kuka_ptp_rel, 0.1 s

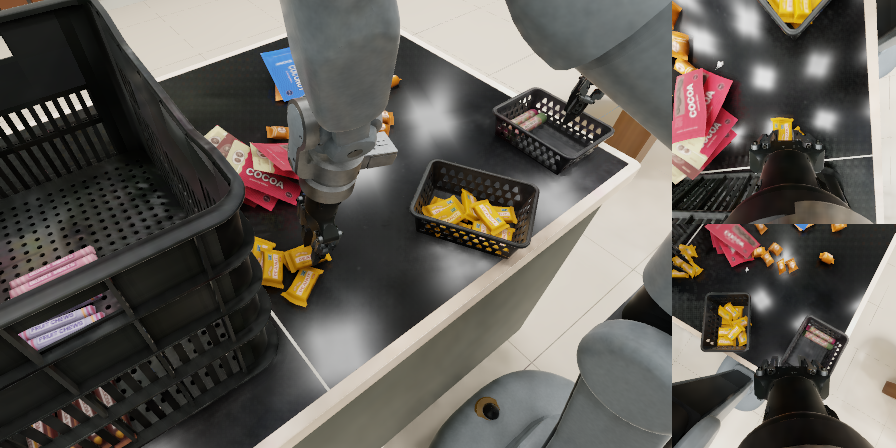R joints 72 38 -122 130 136 -39 31, 344 -204 137, 18 11 -98, 50 -87 -1, 43. L joints -57 -60 140 -107 -51 19 20, 435 300 23, 15 8 -99, -97 21 -13, 31. Camera 51 535 626, 52 -39 -76, -60 -80 0

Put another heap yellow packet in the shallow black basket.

R: GRIP(44.0)
L: PTP_REL {A1 -0.32, A2 0.01, A3 0.06, A4 -0.20, A5 0.00, A6 0.03, A7 0.09}
L: GRIP(16.8)
